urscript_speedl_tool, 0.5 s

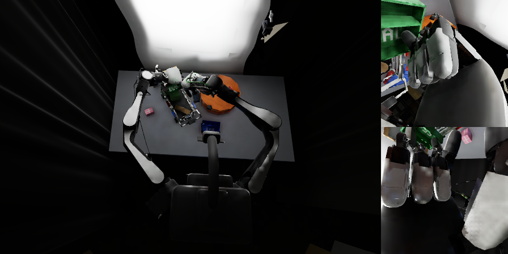R 27 938 475, -19 88 -43, 54 -27 -80, 34, tips 31 104 75, 33 44 81, 25 75 10, 40 75 -2, 55 74 -17. L -93 1063 619, 20 91 -37, 89 0 46, 58, tips 32 -117 72, 34 -33 75, 16 -73 11, 30 -72 -4, 44 -72 -18. Camera 1192, 1 95 31, 100 -2 0

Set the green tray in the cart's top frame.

speedl(in_tool([0.000, 0.000, 0.000, 0.00, 0.00, 0.00]), a=5) # right
rq_move(169) # right
set_thumb([0.000, 0.000, 0.000]) # right
set_index([0.000, 0.000, 0.000]) # right
set_middle([0.000, 0.000, 0.000]) # right
set_ring([0.000, 0.000, 0.000]) # right
set_little([0.000, 0.000, 0.000]) # right
speedl(in_tool([0.005, -0.003, -0.003, 0.00, 0.01, -0.01]), a=5) # left
rq_move(46) # left
set_thumb([0.000, 0.000, 0.000]) # left
set_index([0.000, 0.000, 0.000]) # left
set_middle([0.000, 0.000, 0.000]) # left
set_ring([0.000, 0.000, 0.000]) # left
set_little([0.000, 0.000, 0.000]) # left
